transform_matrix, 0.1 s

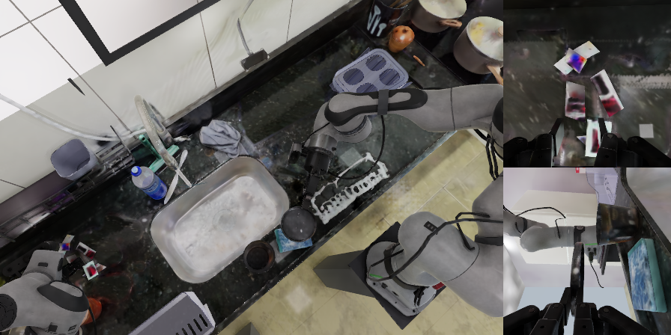R 300 -196 125, -56 83 -3, 2 -3 -100, 10. L 584 479 61, 29 0 -96, -1 -100 -1, 41. Camera 254 44 1027, 25 -19 -95, -61 -80 0
right matrix: 0.826 0.017 -0.564 0.300 0.564 -0.025 0.825 -0.196 -0.001 -1.000 -0.030 0.125; gripper: 0.010
left matrix: 0.956 -0.014 0.293 0.584 -0.016 -1.000 0.004 0.479 0.293 -0.009 -0.956 0.061; gripper: 0.041

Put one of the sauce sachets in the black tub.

right matrix: 0.826 0.017 -0.564 0.300 0.564 -0.025 0.825 -0.196 0.000 -1.000 -0.030 0.125; gripper: 0.000
left matrix: 0.952 -0.016 0.305 0.598 -0.013 -1.000 -0.011 0.487 0.305 0.007 -0.952 0.040; gripper: 0.042
